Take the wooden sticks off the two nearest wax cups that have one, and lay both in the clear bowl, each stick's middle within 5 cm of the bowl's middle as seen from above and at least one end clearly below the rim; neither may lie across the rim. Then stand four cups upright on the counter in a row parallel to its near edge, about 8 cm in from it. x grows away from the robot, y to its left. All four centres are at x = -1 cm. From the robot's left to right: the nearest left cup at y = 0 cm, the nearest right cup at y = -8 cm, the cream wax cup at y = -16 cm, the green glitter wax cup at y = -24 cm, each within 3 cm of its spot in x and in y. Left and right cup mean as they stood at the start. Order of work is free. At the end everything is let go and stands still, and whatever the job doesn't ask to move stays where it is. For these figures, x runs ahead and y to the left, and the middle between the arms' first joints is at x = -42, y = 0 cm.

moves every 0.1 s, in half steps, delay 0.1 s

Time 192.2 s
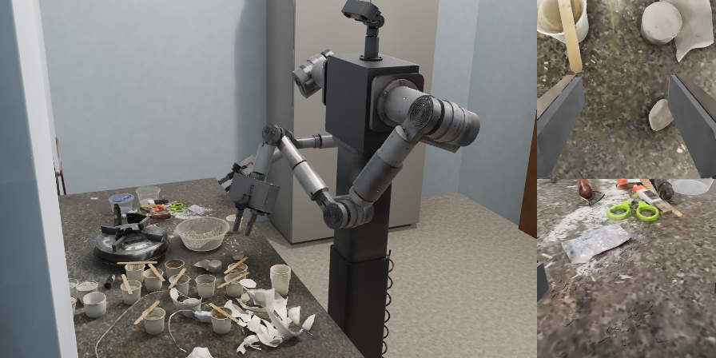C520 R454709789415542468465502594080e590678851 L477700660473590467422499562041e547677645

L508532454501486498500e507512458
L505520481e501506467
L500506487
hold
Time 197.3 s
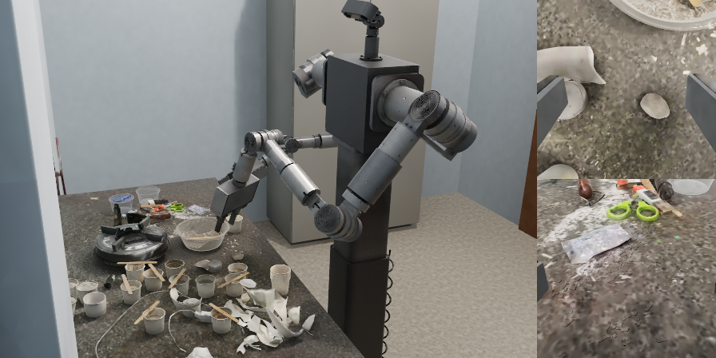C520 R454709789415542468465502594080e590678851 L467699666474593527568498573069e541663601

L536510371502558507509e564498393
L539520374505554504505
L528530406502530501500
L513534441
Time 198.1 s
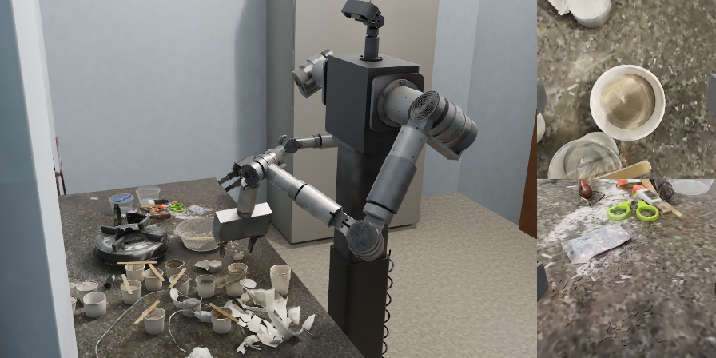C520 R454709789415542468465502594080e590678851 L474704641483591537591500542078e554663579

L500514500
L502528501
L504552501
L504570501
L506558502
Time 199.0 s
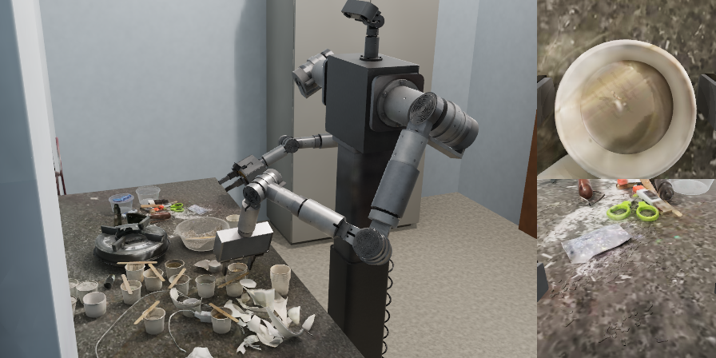C520 R454709789415542468465502594080e590678851 L475718641483591537591500542067e559668581

L500500500500500500486
L500500500500500500495
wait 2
L500500500500500500506
L500482500
L500464500
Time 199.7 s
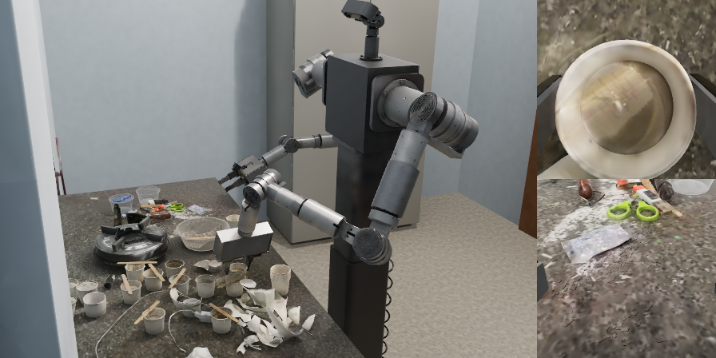C520 R454709789415542468465502594080e590678851 L475718641483591538591499542055e558667581

L498430512499494502500
L496400524499486502500
L494420570501476503500
L491452612501466503500
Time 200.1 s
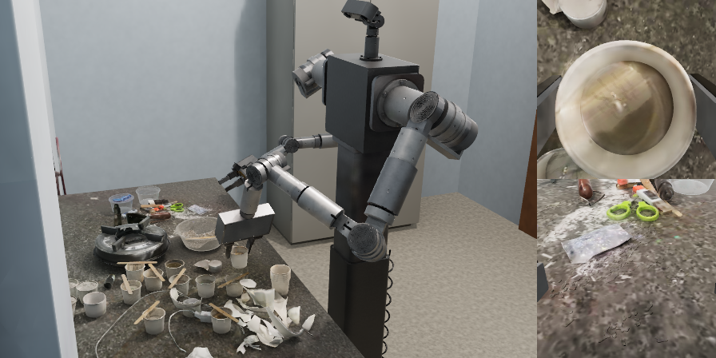C520 R454709789415542468465502594080e590678851 L475704645480591535586500551055e554666583

L499480638502460501500
L500492642502458501500e474554644
L503498644502456501500e481554663
L505498651504454499500
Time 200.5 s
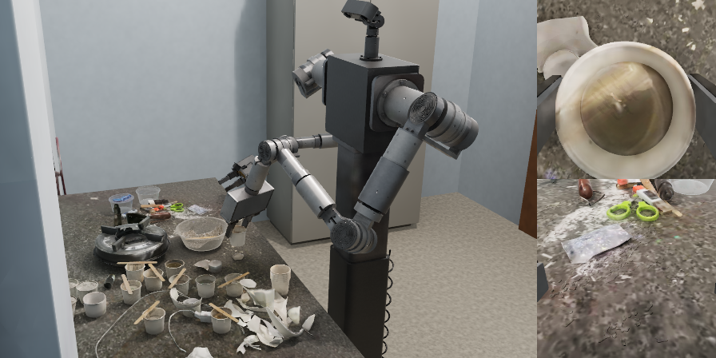C520 R454709789415542468465502594080e590678851 L473699672467591524561501579055e547672608

L504498648502458501500
L503498646502460501500
L502524635502464501500e508506641
L503550622503470499500e525508626
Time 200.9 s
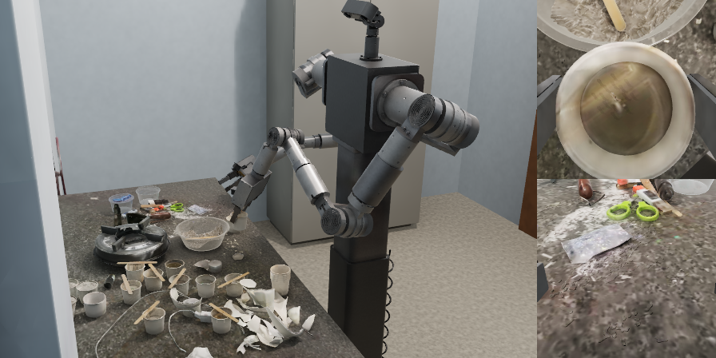C520 R454709789415542468465502594080e590678851 L472702699459591512532502595055e546676635

L508574573501484496500
L506582530
L503564503
L505542498e529520508
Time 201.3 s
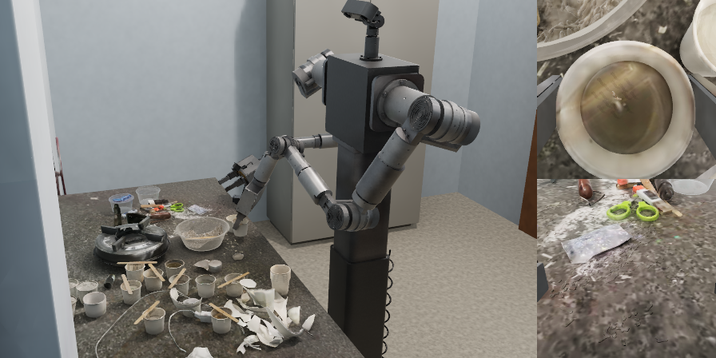C520 R454709789415542468465502594080e590678851 L473716709460591510526501597055e551679647

L503518499500500500514e524516515
L506508502503500499513
L501502503500500500505
hold
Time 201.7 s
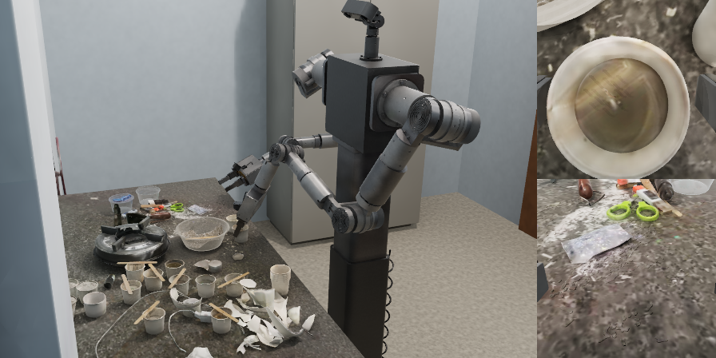C520 R454709789415542468465502594080e590678851 L473718709460591510526501597068e553681648

hold
hold
hold
L500478500
L500458500
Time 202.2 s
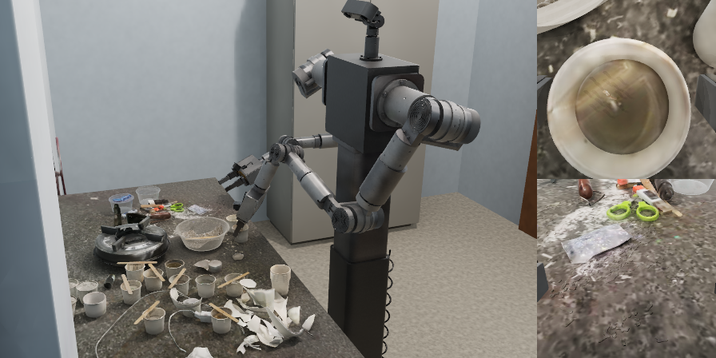C520 R454709789415542468465502594080e590678851 L473718709460591510526501597068e553681648

L495422479502494501500
L495396456502486501500
L487418412501474503495
L484452379499464504495
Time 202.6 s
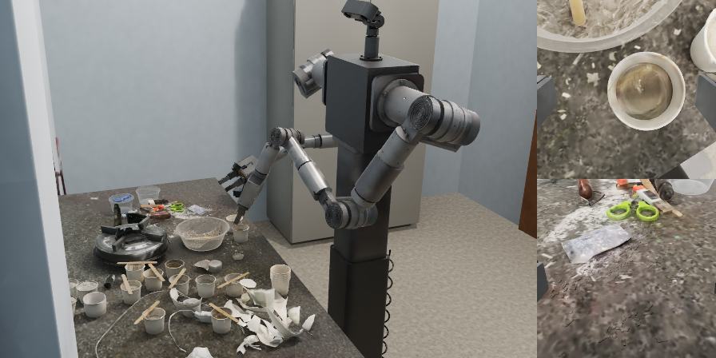C520 R454709789415542468465502594080e590678851 L472700699459591507516500599065e549678646

L486482361499456502492
L487496359500454500494
L490502356500450500492e502506441
L490502356500448500494e499502438
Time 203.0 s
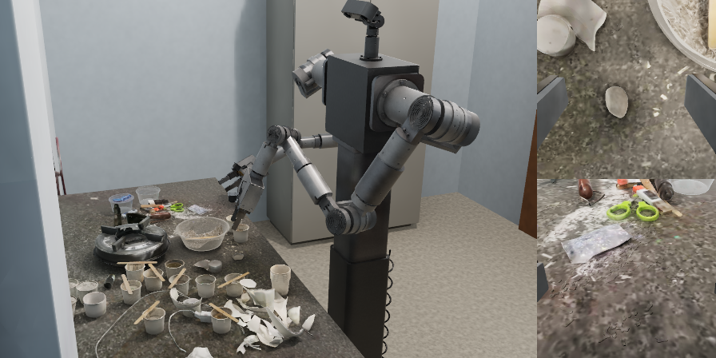C520 R454709789415542468465502594080e590678851 L470699674459591494486500599055e549679638

L487500353498450499492
L488500355500450500493
L490500358500452500493
L490500356500456500495e494486430
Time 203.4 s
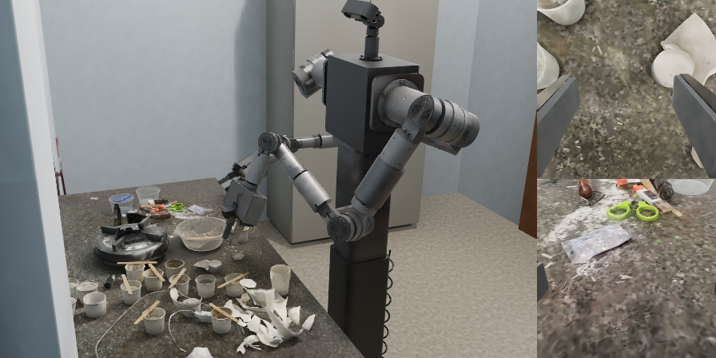C520 R454709789415542468465502594080e590678851 L468699641465591478447500585042e549678626

L489508360498462499500e497486420
L490514358496466501500
L494524404498480499500
L498532448500492500500
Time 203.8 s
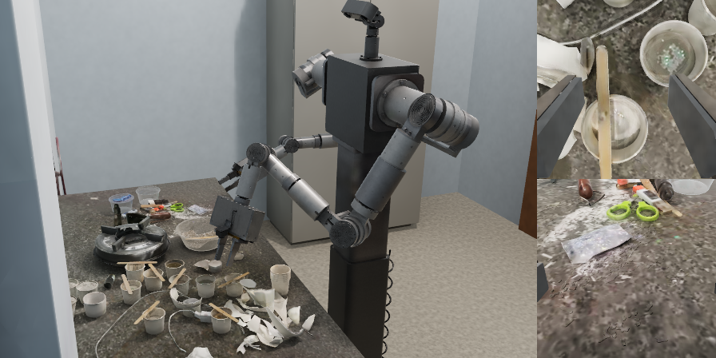C520 R454709789415542468465502594080e590678851 L466702615471591470429501570041e549677615

L502520477
L503508491e504498484
Le498496489
hold
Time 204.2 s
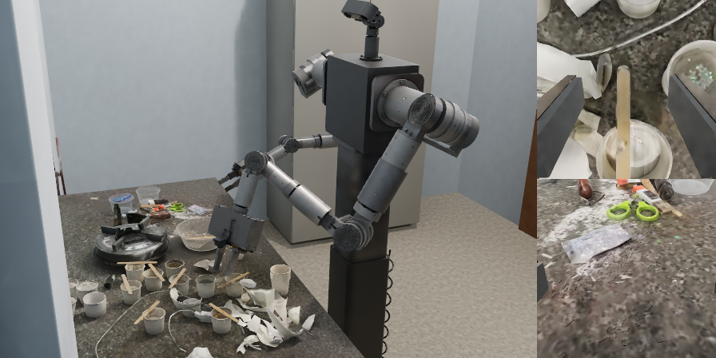C520 R454709789415542468465502594080e590678851 L466705613472591470428501569041e551677612

hold
hold
L499512497500500500493
L499526496500500500493
L499546496500500500492
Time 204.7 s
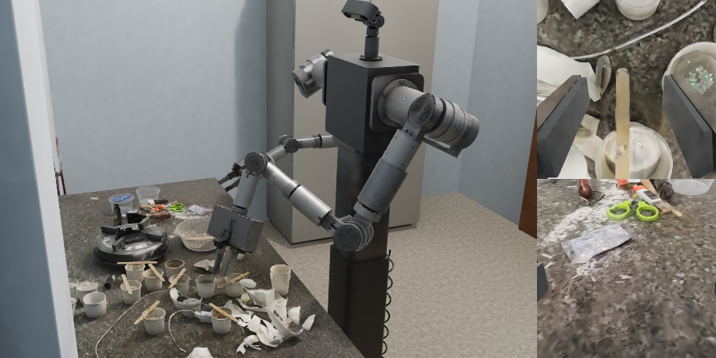C520 R454709789415542468465502594080e590678851 L465706612471591470428500570034e552678611

L501558496500500500494
L504548495
L505532498
L502516501501500498488
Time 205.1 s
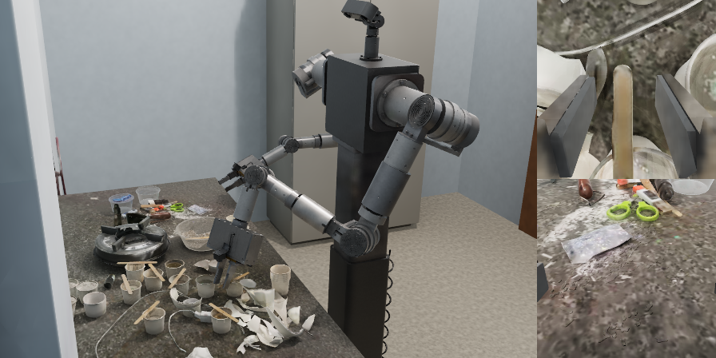C520 R454709789415542468465502594080e590678851 L465714612470591470428500570029e555680611

L502506501501500498488
L501500498500500500487
L500500500500500500491e498496489
Le497496490
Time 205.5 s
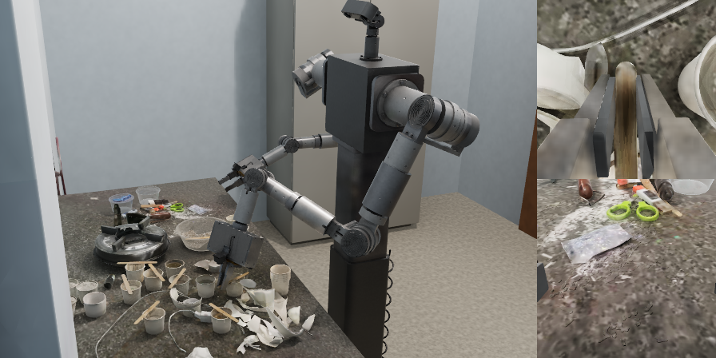C520 R454709789415542468465502594080e590678851 L466716612471591470428500570009e555680610

hold
hold
hold
L500482500500500500495
L500462500500500500495
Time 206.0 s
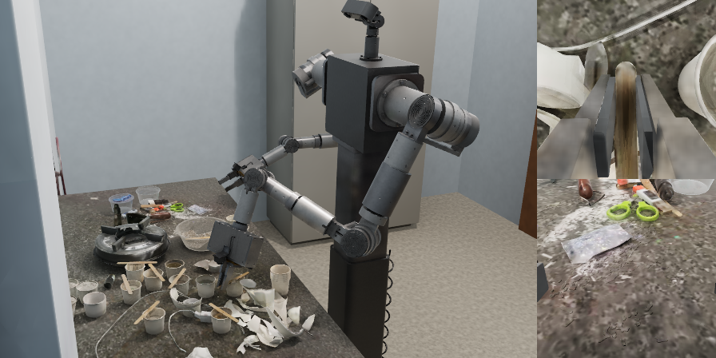C520 R454709789415542468465502594080e590678851 L466715612472591470428501569008e554679610

L486436533499510502495
L476418566499520504507
L463442603500530506500
L454472626500538506500
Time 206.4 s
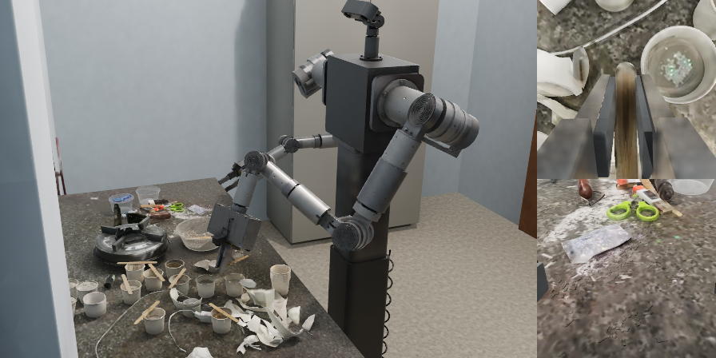C520 R454709789415542468465502594080e590678851 L463703620467590472435500576008e549676612

L456492633499544504500
L456496633499546504500e473480527
L459498632500548506500e474480525
L457496629500552506500
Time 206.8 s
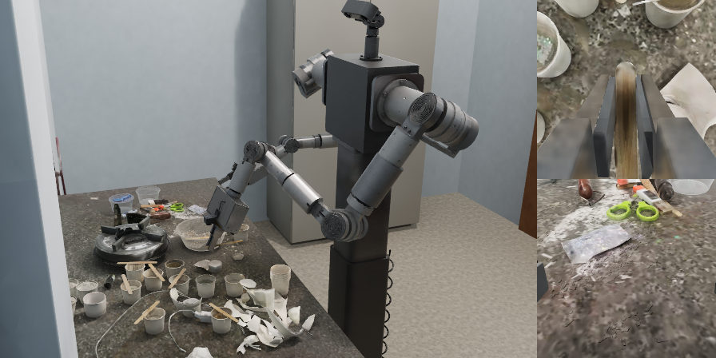C520 R454709789415542468465502594080e590678851 L453702651456589486467499595009e542672620

L459498630498550506500
L457496629498548506500
L459496632498548506500
L459494632500546506500e473472558
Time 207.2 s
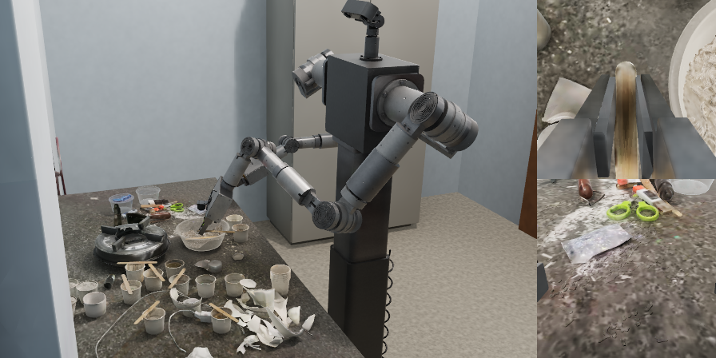C520 R454709789415542468465502594080e590678851 L445702675451587501500499600009e537667626

L459502632501542504500e476470568
L460508634501538504500
L468538605499526504500
L477566577499516502500
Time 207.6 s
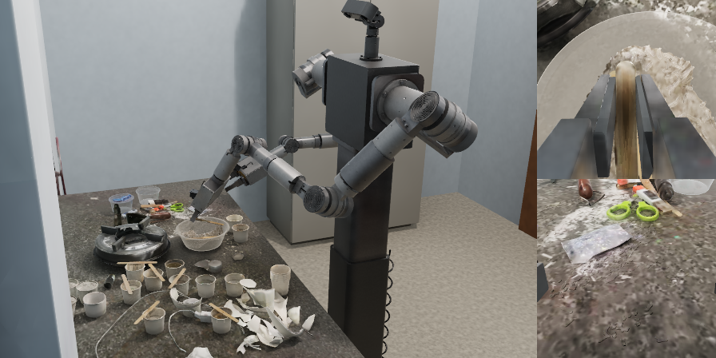C520 R454709789415542468465502594080e590678851 L436704701450585515529500596009e532661637

L492562540498508499500
L496544505
L498522499500498500514
L501508498500498500513
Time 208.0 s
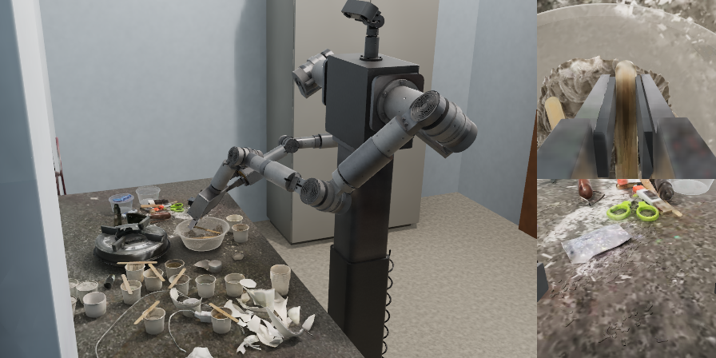C520 R454709789415542468465502594080e590678851 L434715708451585517534501594012e530658641

L502502501500500500505
hold
hold
hold
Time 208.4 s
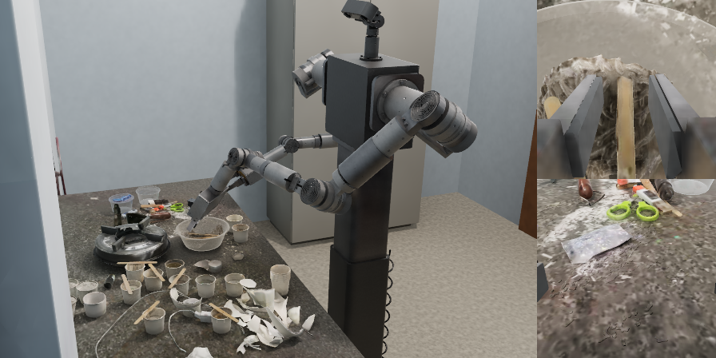C520 R454709789415542468465502594080e590678851 L434716708450585517534501594022e530658641

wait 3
L500480500
L500462500
L510432474500502500500
L520408450
L532432412499504497509e515524435
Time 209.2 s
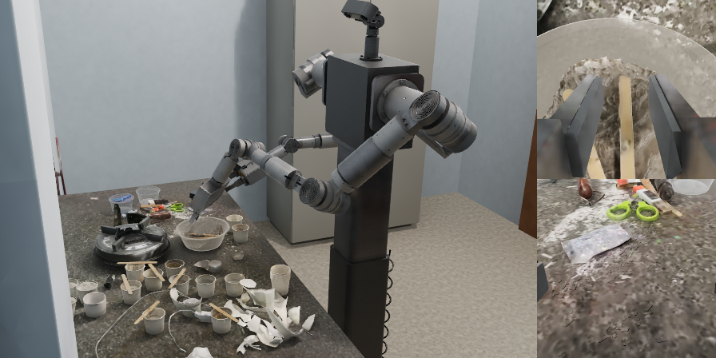C520 R454709789415542468465502594080e590678851 L436706706451585518535500594022e530658637

L545464387499506497509e530542422
L554492375499504496516
L553504370498506495513
L552504368498508495517
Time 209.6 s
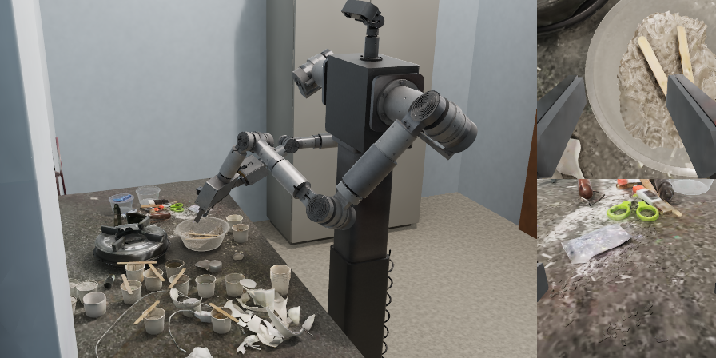C520 R454709789415542468465502594080e590678851 L447698681455587519540501592043e536664618

L554504369496508494513e553534419
L555504367496506494516e557532429
L556504376500504494512
L554504369498504495514
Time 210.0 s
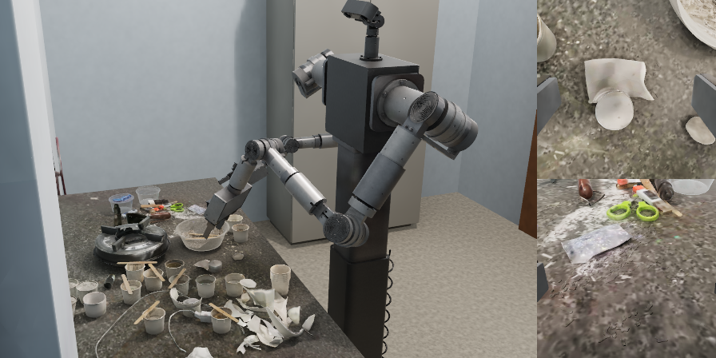C520 R454709789415542468465502594080e590678851 L458698655460589521546500589068e547669600

L555506367498506495510
L553514372497506497500
L551520378497502497500
L537530416
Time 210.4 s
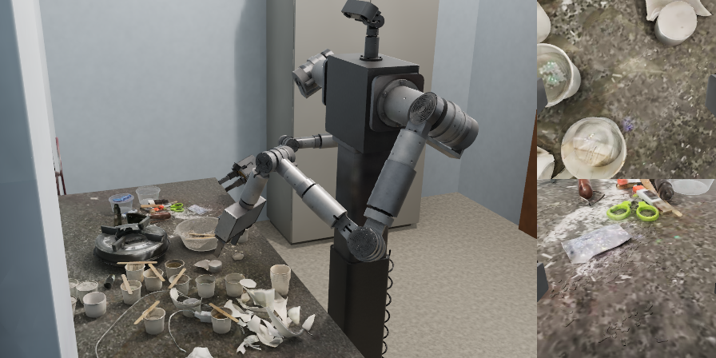C520 R454709789415542468465502594080e590678851 L470700630464591521550500586078e558670585

L520534452e538514484
L509522482e519512500
L504508495
hold
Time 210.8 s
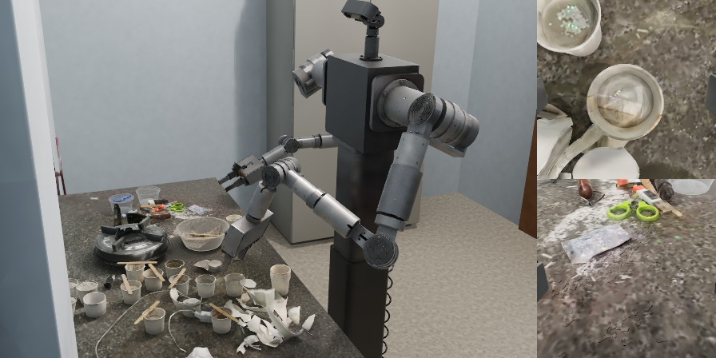C520 R454709789415542468465502594080e590678851 L472704625464591521550500587078e565672580

hold
L498514499
L498528499
L500552500
L500568500
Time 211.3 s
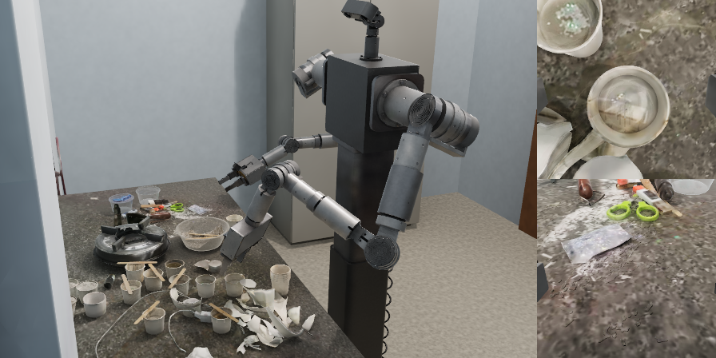C520 R454709789415542468465502594080e590678851 L471708624463591521550500587078e566673581

L504558499
L504540499
L502520501500502500486
L502508501500502500486
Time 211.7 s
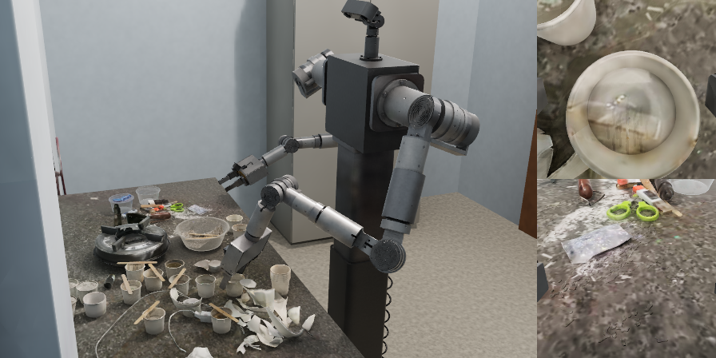C520 R454709789415542468465502594080e590678851 L471718624464591521550500587069e569676582

L500502500498500499482
L500500500498500499486
L500498500500500500495
hold
